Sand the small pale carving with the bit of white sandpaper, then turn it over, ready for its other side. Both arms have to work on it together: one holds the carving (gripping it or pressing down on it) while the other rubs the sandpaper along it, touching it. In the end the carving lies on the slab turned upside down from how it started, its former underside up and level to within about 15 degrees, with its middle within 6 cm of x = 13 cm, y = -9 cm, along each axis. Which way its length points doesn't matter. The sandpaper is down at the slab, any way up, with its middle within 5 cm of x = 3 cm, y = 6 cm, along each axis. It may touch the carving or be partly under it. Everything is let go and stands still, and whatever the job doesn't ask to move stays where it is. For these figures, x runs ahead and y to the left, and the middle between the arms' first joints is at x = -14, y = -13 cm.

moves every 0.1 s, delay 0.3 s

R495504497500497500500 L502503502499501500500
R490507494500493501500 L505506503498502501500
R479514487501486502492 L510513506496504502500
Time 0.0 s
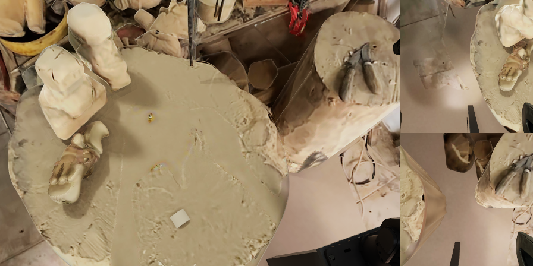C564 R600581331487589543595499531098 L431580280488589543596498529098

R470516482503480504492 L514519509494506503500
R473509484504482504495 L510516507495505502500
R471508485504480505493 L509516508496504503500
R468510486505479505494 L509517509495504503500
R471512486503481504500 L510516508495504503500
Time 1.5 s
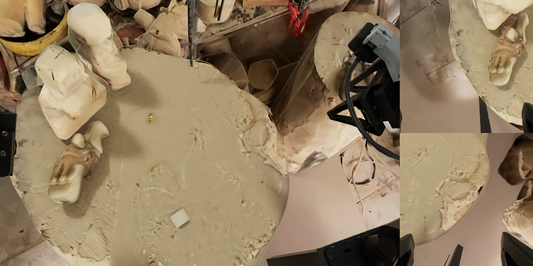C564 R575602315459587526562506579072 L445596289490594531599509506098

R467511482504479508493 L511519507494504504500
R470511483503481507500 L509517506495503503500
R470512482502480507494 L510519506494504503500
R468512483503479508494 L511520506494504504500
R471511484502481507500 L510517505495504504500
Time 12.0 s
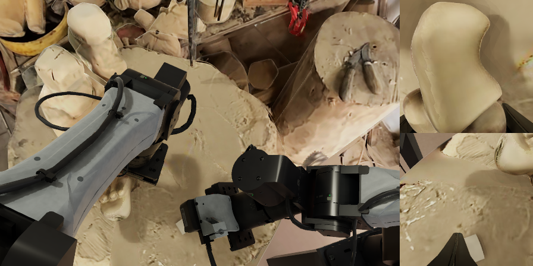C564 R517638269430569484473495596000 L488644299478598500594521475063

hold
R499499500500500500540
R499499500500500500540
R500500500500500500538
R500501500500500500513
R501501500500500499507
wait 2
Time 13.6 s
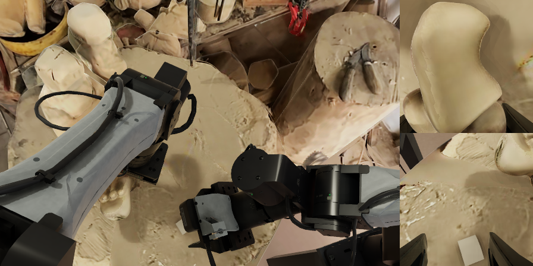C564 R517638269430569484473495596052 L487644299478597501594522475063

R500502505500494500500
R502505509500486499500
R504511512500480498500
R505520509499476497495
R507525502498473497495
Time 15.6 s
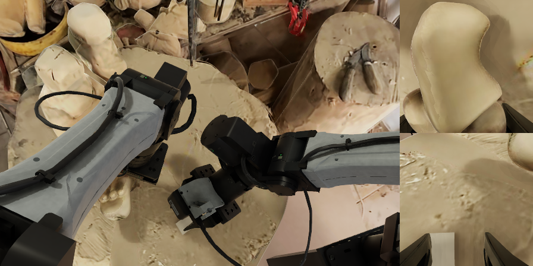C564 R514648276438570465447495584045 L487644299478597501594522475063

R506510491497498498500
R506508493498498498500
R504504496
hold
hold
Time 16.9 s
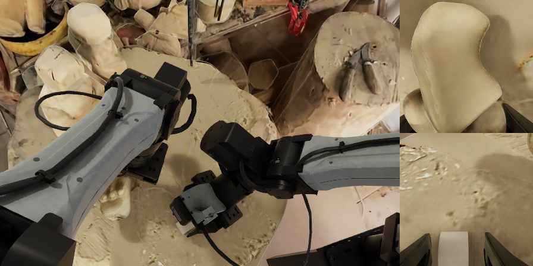C564 R516650274440570461444499583045 L487644299478597501594522475063

R503504502
R502503502
R502502502
R502503502
R502502502
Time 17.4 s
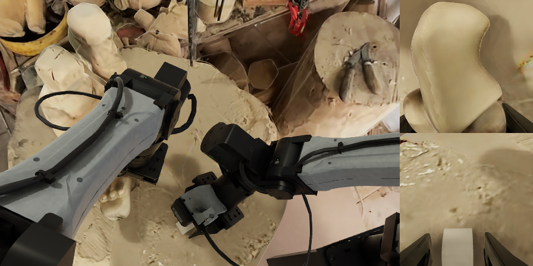C564 R517652273441571461444500583045 L487644299478597501594522475063

R501502503
R500501503
R500501503
R500501502
hold
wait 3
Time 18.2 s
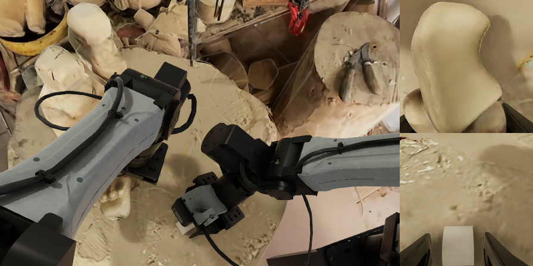C564 R517652274442571461445500583045 L487644299478597501594522475063

R500501501
R501501501
R501501501500500500460
R500501500500500500460
R500501500500500500476
R500501500500500500477
R500501500500500500478
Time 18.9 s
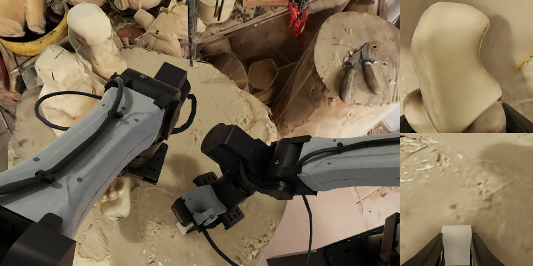C564 R517652274442572461445500583024 L487644299478597501594522475063

R500501501500500500478
R500495500 L500498500
R500489500 L500496500
R499477501500503501490 L499493501500498500490
R497464502500506502490 L499490502500497500490
R492455505501513506490 L498492504500493501490
R486452509502519509490 L497496505500490501490
R484457511502523510490 L496501505499487501490
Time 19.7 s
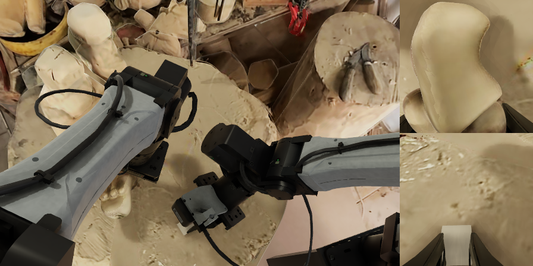C564 R518652274442572462445501584023 L488642300478598502595522476063

R485464511501526510490 L495507504497486502490
R483467514501528511490 L494511504496484503490
R481465517502529513490 L493514504496483503490
R478463519502529514490 L494514502496483503490
R478462521502530516490 L494512501496483502490
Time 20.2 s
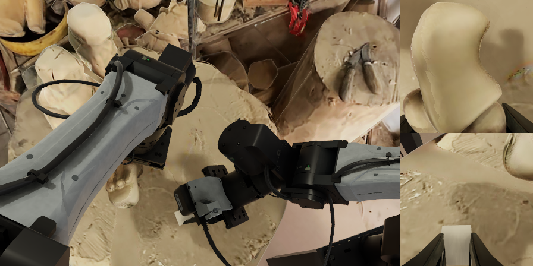C564 R515640276431569478465495593023 L489638304479598504597521487063

R478463522502530517490 L495512501496483502490
R480464523502531517490 L496512501496483502490
R479464524501531518490 L497513499495483502490
R479465525501531519490 L498513498495483502490
R479470526501531519490 L499513496494483502490
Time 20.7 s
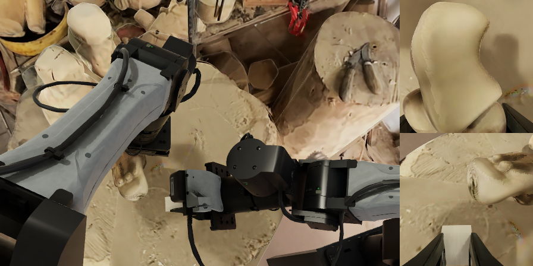C564 R510635280423563504496490599023 L489638307478598501597522506063

R479474526500531518490 L500512495494482502490
R479476527500531519490 L501512494494482502490
R477471528500531520490 L502512492494482502490
R475470527501530522490 L503514490493484501490
R477474526500528521490 L503515488493484501490
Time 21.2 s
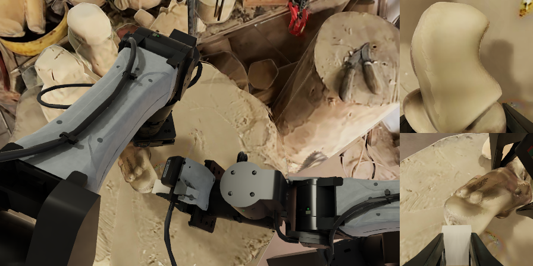C564 R505633286422554531529488595023 L490638309477597499594522524063

R482485522500522518490 L502519489493488501490
R487495519500517515490 L502523488492491501490
R491502514500511512490 L501524489492494501490
R493505509500507509490 L501523489493497500490
R495506506499505507490 L501520489493498500490
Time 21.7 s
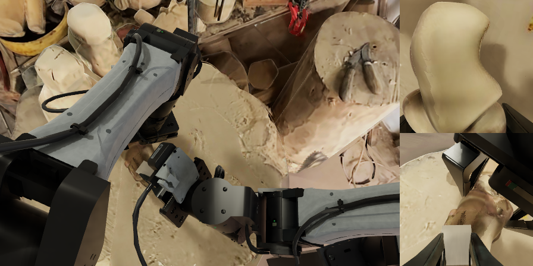C564 R498633293428544554556492582023 L490640310477597495589523540063

R497507504499503505490 L501517488493499500490
R498508503499503504490 L501516488493499500490
R500510502499502503490 L500515487493499500490
R501512501 L500515487492499500490
R502513501 L499514486492499500490
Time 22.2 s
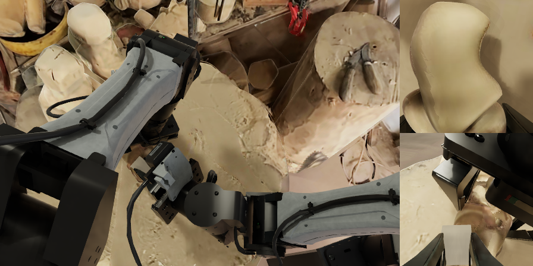C564 R496636296428537558562496579023 L490643310477597495587523543063

R503515500 L499514486492500501490
R504517500 L499513486492500501490
R505517500498501497490 L499513486492500501490
R506517500498501496490 L499513486492500501490
R506516500498501496490 L499512485492500501490
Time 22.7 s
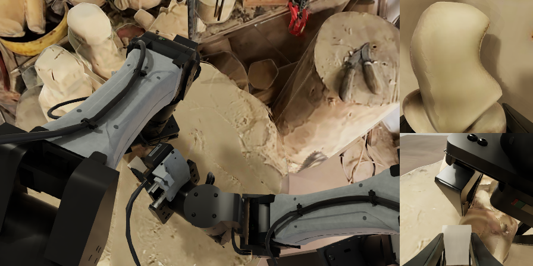C564 R494637296427534559562498578023 L491644311477597495587522544063

R506515500498501496490 L499511486492500501490
R506513500498501497490 L499508488493500501490
R506510500498502497490 L498504491495500501490
R505510501498502497490 L498504491495500501490
R505510501499501497490 L498504491495500501490
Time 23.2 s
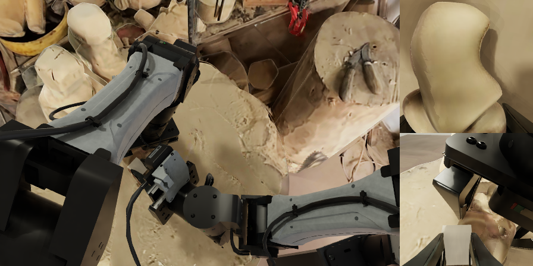C564 R494639296427534559562498578023 L491646310478597493587523544063

R505510501499501496490 L498504492496500501490
R505510501500501496490 L498503492496500501490
R505510501500501496490 L498503493496500501490
R505509501500501496490 L498503493496500501490
R504508501500501496490 L498502494497500501490
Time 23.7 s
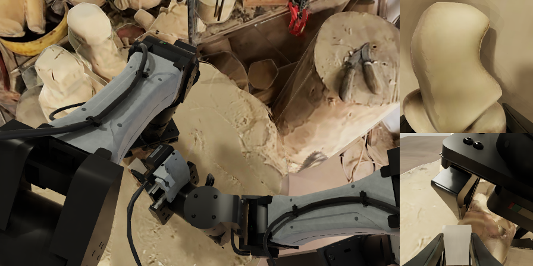C564 R494639296426534559562500578023 L491647309478597492587524544063

R504508501500501497490 L498501496
R504508501500501497490 L498501496
R504507501500501497490 L498501496
R504507501500501497490 L498501496
R504507501500501497490 L498501497
R504507501500501497490 L498501497
R504507501500501497490 L498501497
R504507501500501497490 L498501497
R504507501500501497490 L498501497
R504507501500501497490 L498501497
R509506494500501497490 L498501497
R514504488500501497490 L498501497
R519504482500501497490 L498501497
R522505479500501496490 L498501499
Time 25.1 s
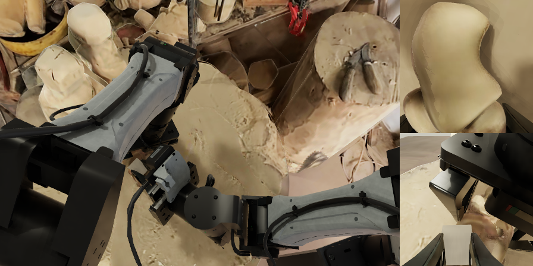C564 R495639296426534559562500578023 L491647308477597490587525543063

R513504489499500496490 L498501502
R503503500499499496490 L498501504
R497503505498498496490 L498501506
R495503506498497497490 L498501506
R493502509499497497490 L498501505
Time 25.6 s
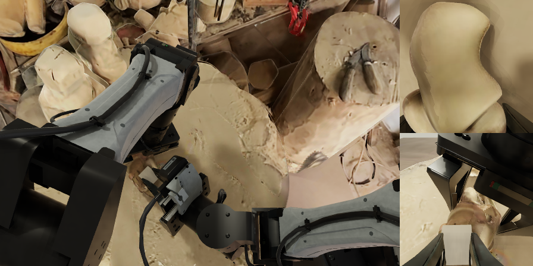C564 R500638292428533561565499576023 L491647306478597487586526543063

R492503511499497497490 L499501505
R489503513499497497490 L499500505
R488503514499497498490 L499501505
R487503514499496498490 L499500505
R487504513499496498490 L500500505
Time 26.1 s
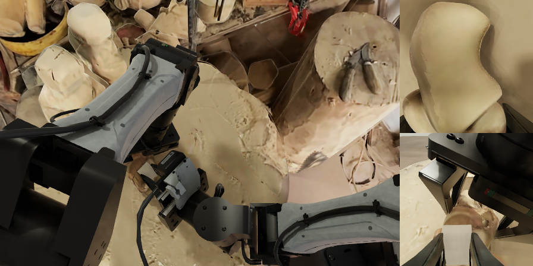C564 R499638294429534562565499576023 L491647306478597487587526543063

R492504502500495498490 L500501505
R497504492500495498490 L500500505
R505503479500495498490 L500500505
R512503469500495498490 L500500505
R514503467500495497490 L500500505
